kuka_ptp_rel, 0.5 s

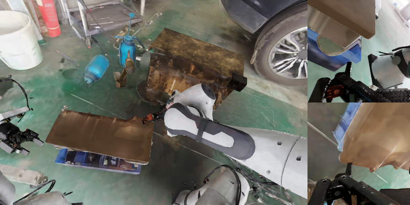R joints 36 -35 -16 -162 24 145 -20, 361 -103 267, 15 47 -87, -39 84 39, 88. L joints 16 21 25 -124 -24 75 -56, 271 416 184, -45 -81 -37, -72 9 69, 87. Camera 3 0 920, 58 -16 -80, -9 -99 14

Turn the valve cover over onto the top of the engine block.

R: PTP_REL {A1 5.19, A2 -7.45, A3 -23.20, A4 -6.37, A5 12.17, A6 -2.50, A7 -19.07}
R: GRIP(87.6)
L: PTP_REL {A1 -1.50, A2 11.39, A3 -2.33, A4 14.96, A5 -1.90, A6 -10.45, A7 -13.09}
L: GRIP(87.8)
